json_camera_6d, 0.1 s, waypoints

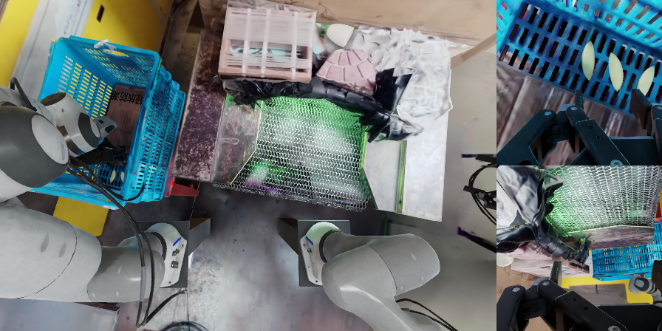R 574 17 571, -70 -30 64, -49 86 -13, 88. L -525 -3 890, 2 53 85, -98 18 -9, 50. Camera 867, 2 -15 -99
{"right": {"position": [0.574, 0.017, 0.571], "rotation": [0.515, 0.409, 0.754, -0.489, 0.862, -0.133], "gripper": 0.088}, "left": {"position": [-0.525, -0.003, 0.890], "rotation": [0.198, 0.832, -0.518, -0.980, 0.179, -0.087], "gripper": 0.050}}

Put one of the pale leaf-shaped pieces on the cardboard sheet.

{"right": {"position": [0.574, 0.016, 0.571], "rotation": [0.514, 0.408, 0.755, -0.488, 0.862, -0.134], "gripper": 0.088}, "left": {"position": [-0.513, 0.023, 0.914], "rotation": [0.084, 0.779, -0.622, -0.995, 0.103, -0.006], "gripper": 0.049}}
